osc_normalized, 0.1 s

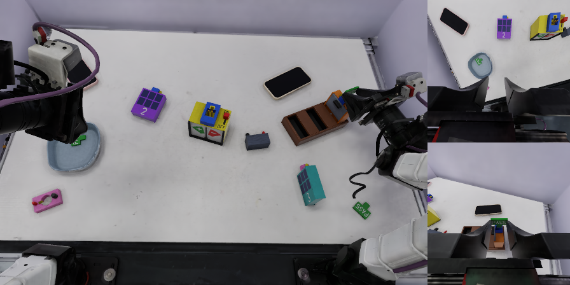R 420 -372 137, 92 40 1, 40 -92 1, 39. L 264 266 236, 62 -18 -77, -31 -95 -3, 42. Camera -2 8 698, 44 -3 -90, 0 -100 3

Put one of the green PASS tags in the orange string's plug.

[-0.006, -0.001, -0.013, 0.009, -0.022, 0.002, 1.00, 0.000, 0.000, 0.000, 0.000, 0.000, 0.000, 0.11]
